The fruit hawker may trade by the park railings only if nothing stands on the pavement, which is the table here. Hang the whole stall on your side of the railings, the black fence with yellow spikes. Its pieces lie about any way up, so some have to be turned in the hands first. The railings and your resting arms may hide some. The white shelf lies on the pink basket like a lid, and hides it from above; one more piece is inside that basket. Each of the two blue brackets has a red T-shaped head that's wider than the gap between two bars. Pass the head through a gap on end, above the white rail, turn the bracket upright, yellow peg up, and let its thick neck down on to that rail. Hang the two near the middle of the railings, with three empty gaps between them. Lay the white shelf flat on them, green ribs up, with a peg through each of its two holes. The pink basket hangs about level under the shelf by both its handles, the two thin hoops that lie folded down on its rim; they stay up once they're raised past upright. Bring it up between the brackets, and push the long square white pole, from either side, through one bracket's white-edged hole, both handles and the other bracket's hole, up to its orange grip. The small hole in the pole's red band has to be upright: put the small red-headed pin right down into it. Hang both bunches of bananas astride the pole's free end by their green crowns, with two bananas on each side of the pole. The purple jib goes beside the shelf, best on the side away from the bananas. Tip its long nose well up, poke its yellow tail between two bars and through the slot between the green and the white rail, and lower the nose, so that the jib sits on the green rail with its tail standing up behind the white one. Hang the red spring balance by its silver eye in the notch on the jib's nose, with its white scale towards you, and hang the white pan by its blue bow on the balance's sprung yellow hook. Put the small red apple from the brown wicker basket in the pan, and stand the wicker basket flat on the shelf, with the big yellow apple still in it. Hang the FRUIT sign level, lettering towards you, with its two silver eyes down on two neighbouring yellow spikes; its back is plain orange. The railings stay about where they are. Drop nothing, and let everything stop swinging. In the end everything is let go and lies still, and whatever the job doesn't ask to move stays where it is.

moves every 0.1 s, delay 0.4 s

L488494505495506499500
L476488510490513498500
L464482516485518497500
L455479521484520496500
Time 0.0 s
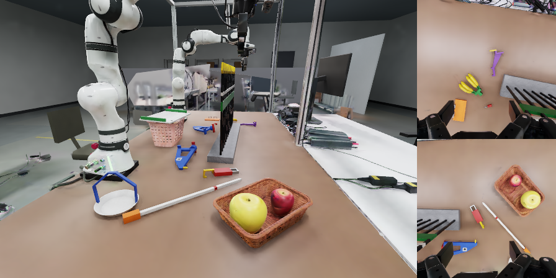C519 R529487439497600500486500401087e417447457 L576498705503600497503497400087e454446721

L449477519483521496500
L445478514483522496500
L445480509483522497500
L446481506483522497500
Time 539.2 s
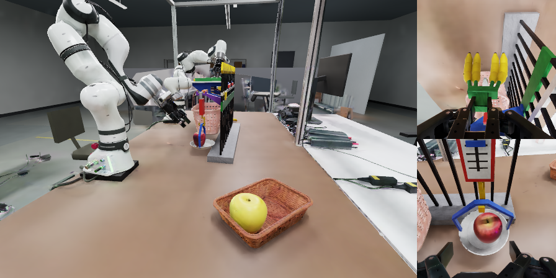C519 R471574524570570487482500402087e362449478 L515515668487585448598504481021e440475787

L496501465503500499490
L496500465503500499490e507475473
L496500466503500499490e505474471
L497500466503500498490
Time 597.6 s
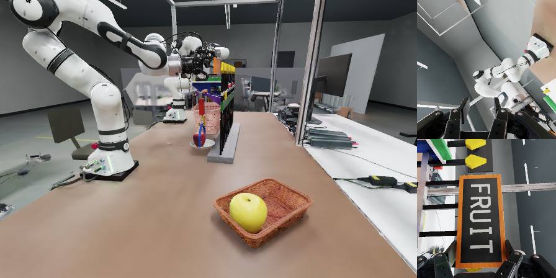C519 R511493504599500515500400498074e354453442 L474471619433509426546583469043e434447751

R505501505497499499490
R505501504497499499490
R505500504497499499490
R504499503
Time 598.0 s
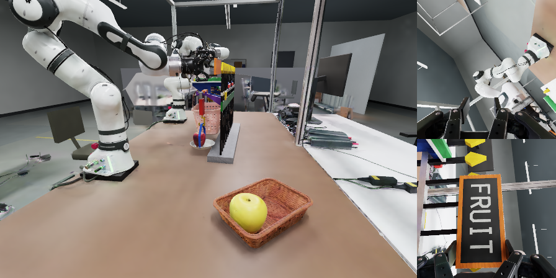C519 R512494504599501515502400496074e355453442 L474471619433509426546583469043e434447751

R504498502
R503497501
R502497500
R501498500
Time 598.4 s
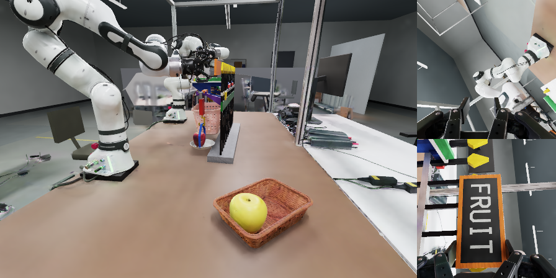C519 R512494504599501516501400498074e356453441 L474471619433509426546583469043e434447751

hold
hold
hold
hold
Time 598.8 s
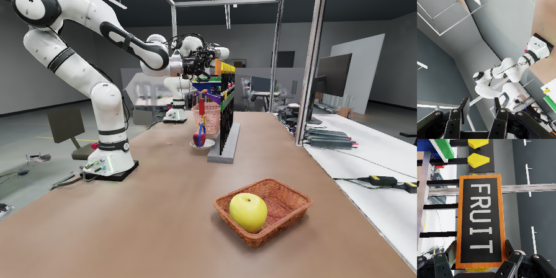C519 R513494505599500516501400499074e357452441 L474471619433509426546583469043e434447751

R503502499
R506504498
R509506498
R511507498
R510507500
R508507501
R506506502e511496496
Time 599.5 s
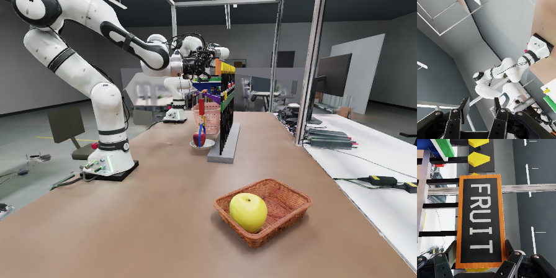C519 R514494504599501516501400500074e358452442 L474471619433509426546583469043e434447751

R505505501e510497495
R504504501
R504503500
R504504500
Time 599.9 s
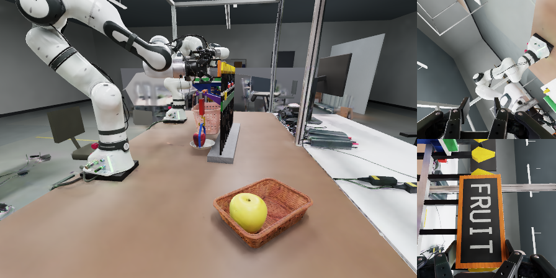C519 R516496503599501516501400501074e361451442 L474471619433509426546583469043e434447751

R504504500
R503505501
R501504501
R500503502e504500494
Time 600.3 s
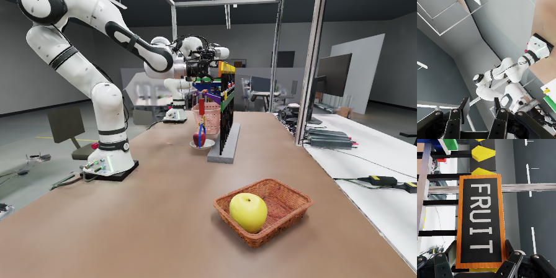C519 R517497503599500516500400501074e363450441 L474471619433509426546583469043e434447751

R499503502e504501493
R498504501
R497505500
R497505499
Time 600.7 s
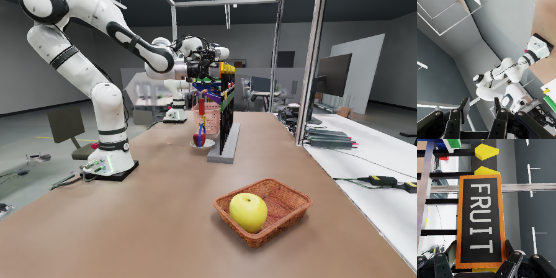C519 R518498503599501516501400501074e364450441 L474471619433509426546583469043e434447751

R497504499
R497504498
R497504498
R497504498
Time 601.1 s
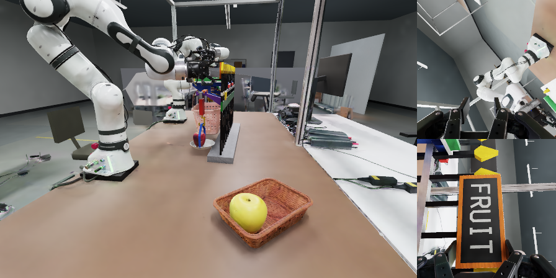C519 R518499504599501517501400500074e365450440 L474471619433509426546583469043e434447751

R497502499
R497500500
R498499500
R498498500
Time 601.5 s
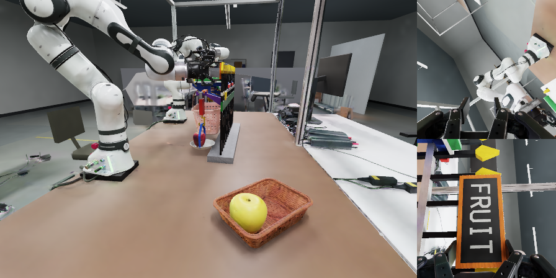C519 R518499504599501516501400500074e365449440 L474471619433509426546583469043e434447751

R498498500
R498498500
R498498500
hold
hold
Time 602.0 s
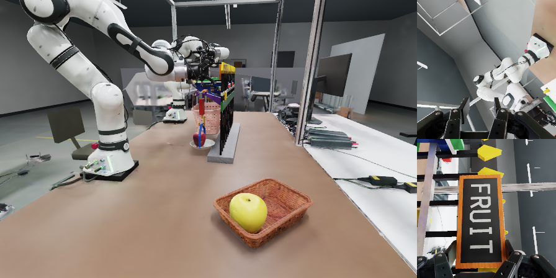C519 R518500504599501516501400500074e365450439 L474471619433509426546583469043e434447751

hold
hold
R500504500499500499490
R500507501
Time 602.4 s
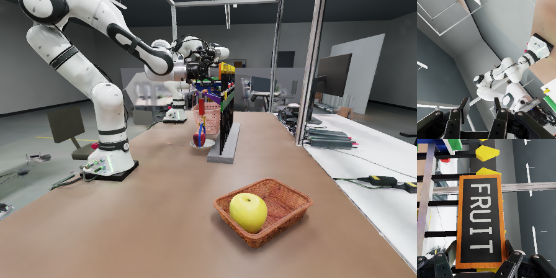C519 R517499504599500516501400499074e365450439 L474471619433509426546583469043e434447751

R500510501
R500513502
R500512503
R500511503
R500509504
R500509504
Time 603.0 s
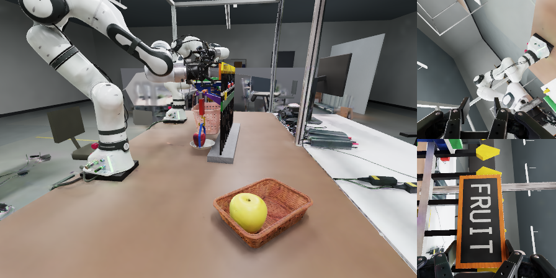C519 R517500503599499516499400499074e365450439 L474471619433509426546583469043e434447751

R500509504499500501514
R500509504499500501514
R500509503499499501514
R501506502500500501507
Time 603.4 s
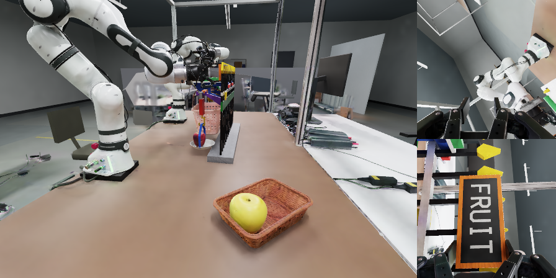C519 R517500503599498516498400499074e365450439 L474471619433509426546583469043e434447751

R503500499
R504498498
R503497499
R503498499
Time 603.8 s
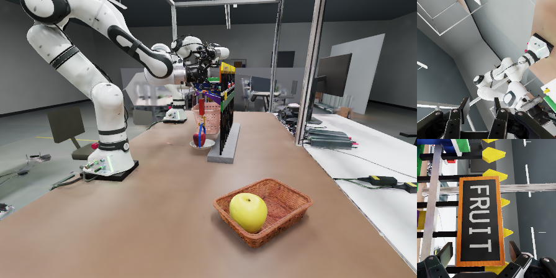C519 R516503504599499517499400500088e366449439 L474471619433509426546583469043e434447751

R503498499
R502498499
R502498499
R496499498
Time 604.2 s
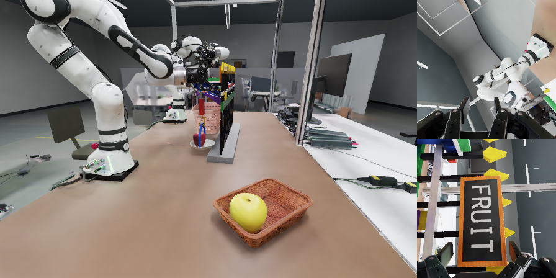C519 R517503504599499516499400500087e366449440 L474471619433509426546583469043e434447751

R489500497
R478501496
R469501494
R465501492
R464501490
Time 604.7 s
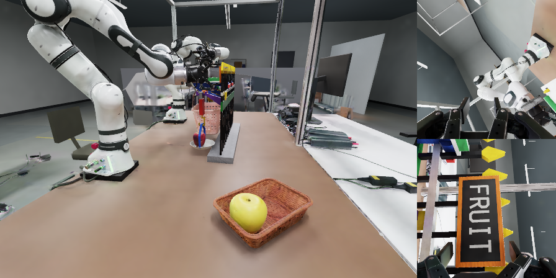C519 R517503504599499516499400499087e366449439 L474471619433509426546583469043e434447751

R466501489
R469501490
R473502491
R476502492
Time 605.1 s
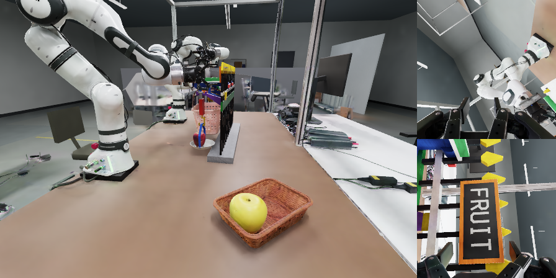C519 R512503504599499516499400498087e361452438 L474471619433509426546583469043e434447751

R478503493
R479504494
R480504494
R482504495
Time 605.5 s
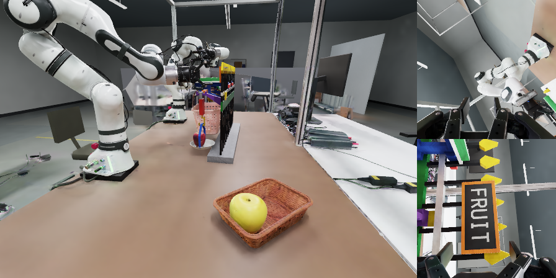C519 R506502503599498516498400497087e354456435 L474471619433509426546583469043e434447751

R486504495
R488504495
R490505496497500501500
R491505496497500501500
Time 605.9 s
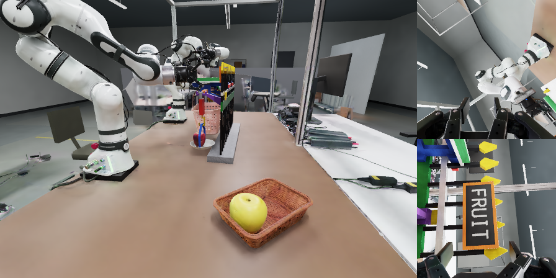C519 R503502502599498516498400497087e351458434 L474471619433509426546583469043e434447751

R492505496497500501500
R493503496
R494501497
R496500499
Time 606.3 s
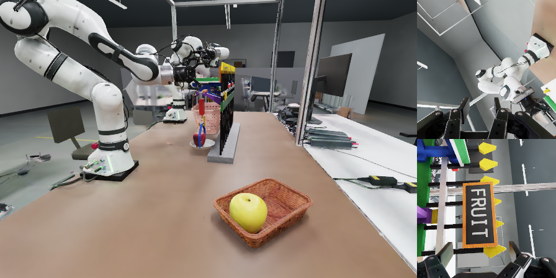C519 R502502502599498516498400498087e349460433 L474471619433509426546583469043e434447751

hold
hold
R502501501
R502501501
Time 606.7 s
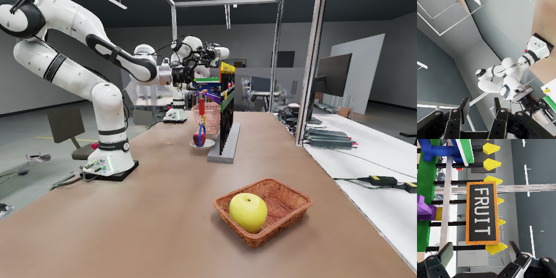C519 R500503501599499516499400500087e347461432 L474471619433509426546583469043e434447751

R502501501
R502501501
R502501501
R502501501
R502501501
R502500501
R502500501
R502499500
R502498500
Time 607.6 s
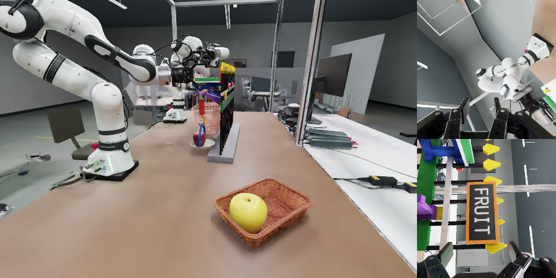C519 R500503501599499516499400500087e346462432 L474471619433509426546583469043e434447751

R502497500
R502497500
R501498500
hold
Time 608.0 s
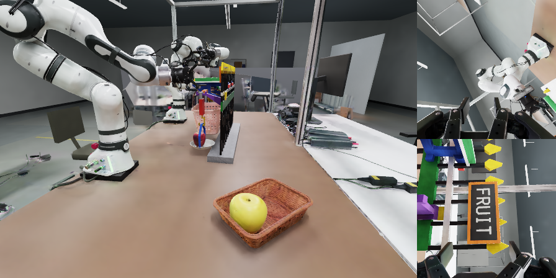C519 R500503501599499516499400500087e346462432 L474471619433509426546583469043e434447751

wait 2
R505503486500504503500 L507504512503502496500
R509506471500507505500 L514509523505504491500
R513509459499510508500 L519513534507506487500
R510508467498508507500 L517509529506505489500
R510510466498509508500 L520509531506506488500
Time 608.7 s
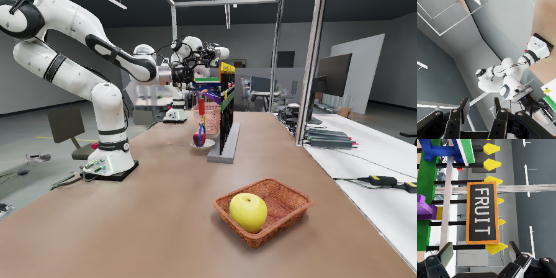C519 R500503501599499516499400500087e346461433 L474471619434509426546583469043e434447751

R510514465498509510500 L520512532507507487500
R512517459498511511500 L523515537509508485500
R509514469498508509500e501492524 L519511528508507489500
R509516469498509510500e504490527 L521511530508507488500e504494483
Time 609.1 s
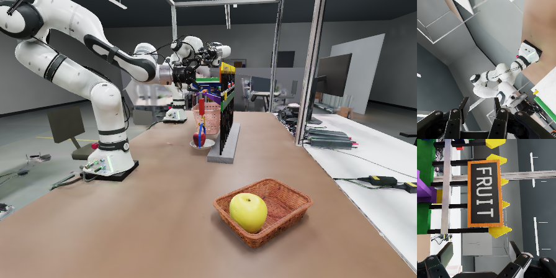C519 R504505490600504506504400499087e345461437 L478474627433520428553580472043e434447752

R509519467498510512500 L522514533509508486500
R510521464498511513500 L526517537510508484500
R511523462498511514500 L529517541511508484500
R511525463498511514500 L530516543511508483500
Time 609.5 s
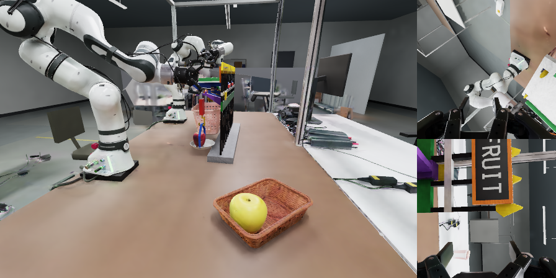C519 R507509479599512495512401499087e346459442 L483477636432531433561575473043e434447751

R510525466498511514500 L529516543511508484500
R510528467499511515460e526483531 L521511531508507488500
R510530467500511516460 L514506519506505493500
R509527470500510515460 L508503510504503496500
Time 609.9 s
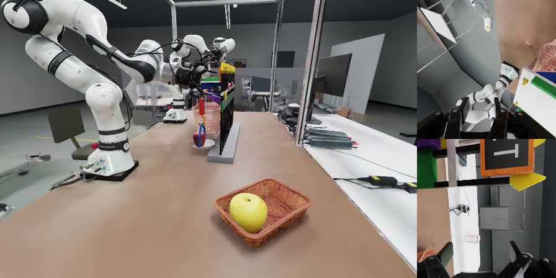C519 R510515466596524482523403497087e349455449 L489482647434546440570567475043e434446749

R509529470501510516464 L506503507504503498500
R509530470501510516474 L505503507504502498500e503497489
R508528474501508515485 L505502507504502498500
R508530474502509515495 L505501506503502498500
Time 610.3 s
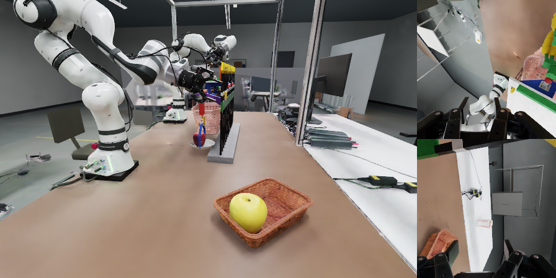C519 R513523455588536469536407492063e356451456 L493484653436554445574562475043e434446748

R509532473504509516500 L504501503
R508528477504508514500 L502500501
R509529475504508515500
R508532474505509515500
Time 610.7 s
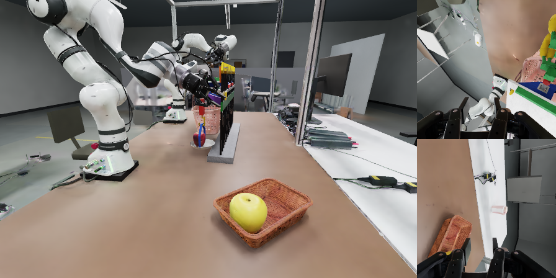C519 R514530447579548461546412486037e364447460 L493484654436555447574562475043e435446746

R507528476504508514500
R507530473505508514500
R507532470506509515500
R506528472505508513500
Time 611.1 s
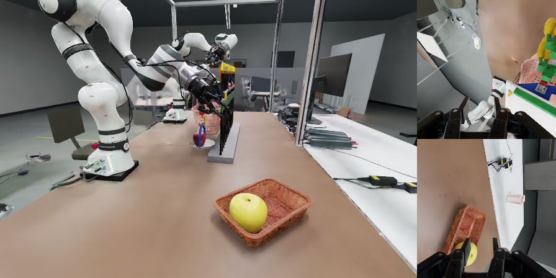C519 R516539439566560456556421476038e374444461 L494485654436557448575561475043e435445744

R507530472506509513500
R507532472507509513500
R506529476507508512500
R507531475508508512500
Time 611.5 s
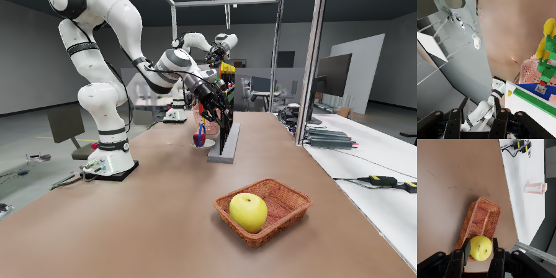C519 R518550430551573455564433463038e386443459 L495485654436557448575561475043e435445744

R507532474509509512500
R506528477508507511500
R506530476509508511500
R506532475511508510500
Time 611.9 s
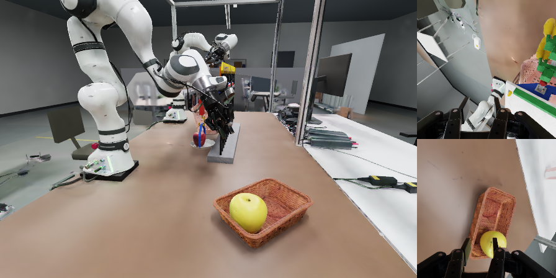C519 R519558423539582457566443452038e396443457 L495485654436557448575561475043e435445744

R505527479510507509500
R505528477510507508500
R505527477510507507500
R504525477510507506500
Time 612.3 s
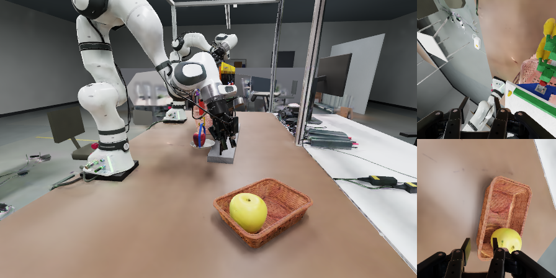C519 R520569414525590465565458437038e409445455 L495485654436557448575561475043e435445744

R503521479509506505500
R502517483508505504500
R502513488507504503500
R502509492506503503500
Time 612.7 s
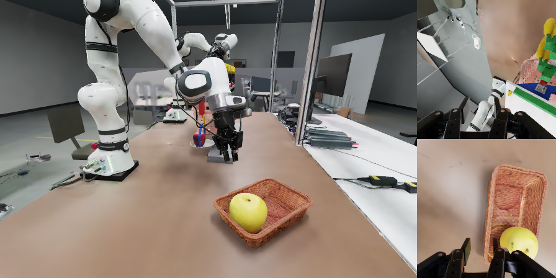C519 R521577409517595473562468428038e418448453 L495484654436557448575561475043e435445745

R501506495505502502500
R501504497505501502500
R501503497505501502500
R500502497505500502500
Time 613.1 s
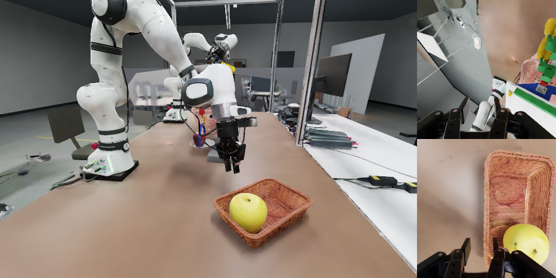C519 R521585402512597480556476421038e425451451 L494485654436557448575561475043e435445745

R500502497504500502500
R500500499503500502500
R500498501502499502500
R500496503
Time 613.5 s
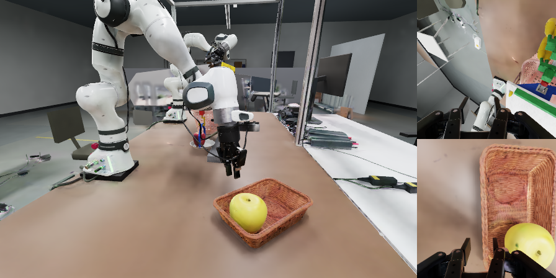C519 R522587400511598483554480418038e428453449 L494484654436557448575561474043e435445745

R500495504
R499495504
R499495504
R499495503
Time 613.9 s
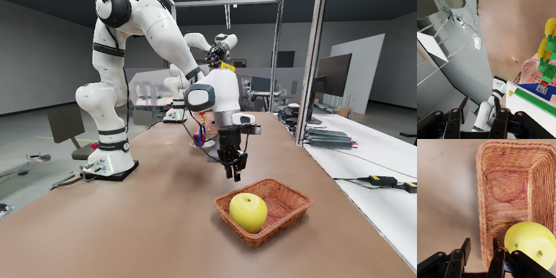C519 R522589399510598484553481417038e429454448 L494484654436557448575561474043e435445745

R499495502
R498496501
R498497501
R498497501
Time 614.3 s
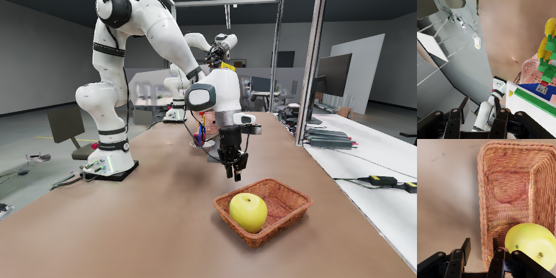C519 R522588399509598485554482418038e430454448 L494484654436557448575561474043e435445745

R498498501
R498499501
R498500501
R498501501
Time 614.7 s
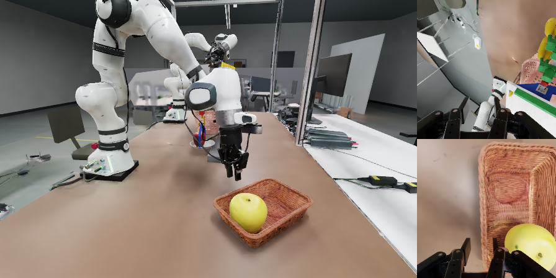C519 R522588399509599485555483418038e429454448 L494484654436557448575561474043e435445745

R498501501
R498501501
R498501501
hold
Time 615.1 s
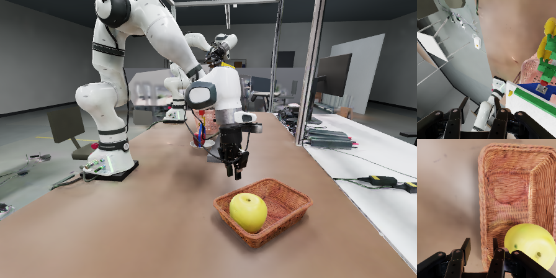C519 R522587399509599485555483418038e429453448 L494484654436557448575561475043e435445745

hold
hold
hold
hold
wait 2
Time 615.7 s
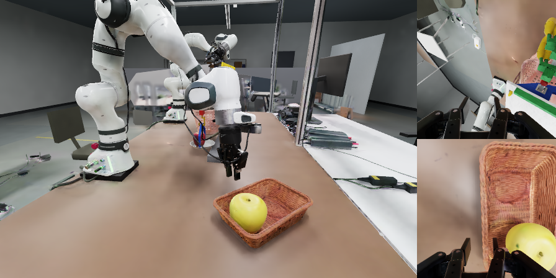C519 R521588400509599486555483418038e430454448 L494484654436557448575561475043e435445745

R502514497
R504528494
R506539492
R509546490
R511546490
R513542490
R515534490
R515529490
R515520491
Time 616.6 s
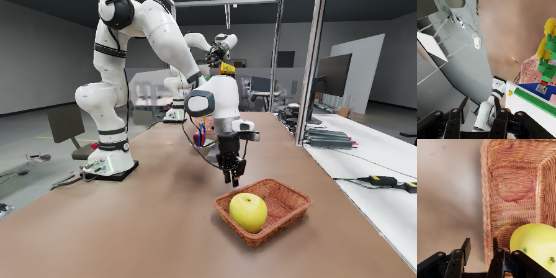C519 R520597399508599486554484418038e433457446 L494484654436557448575561475043e435445745

R514513492
R513509493
R512506494
R511506495500499498462
